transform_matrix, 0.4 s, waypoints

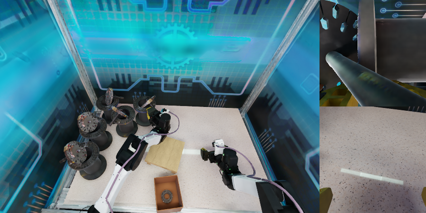R 376 -251 84, 87 16 -46, 21 -98 6, 93. L 583 144 152, 74 67 -1, -3 2 -100, 34. Camera -59 43 895, 68 3 -73, 5 -100 1
right matrix: 0.441 0.212 0.872 0.376 0.148 -0.976 0.162 -0.251 0.885 0.058 -0.461 0.084; gripper: 0.093
left matrix: 0.669 -0.025 0.743 0.583 -0.743 0.016 0.669 0.144 -0.029 -1.000 -0.008 0.152; gripper: 0.034

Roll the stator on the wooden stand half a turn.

right matrix: 0.440 0.212 0.873 0.376 0.148 -0.976 0.162 -0.251 0.886 0.058 -0.461 0.084
left matrix: 0.689 -0.021 0.725 0.587 -0.725 0.004 0.689 0.144 -0.018 -1.000 -0.012 0.162
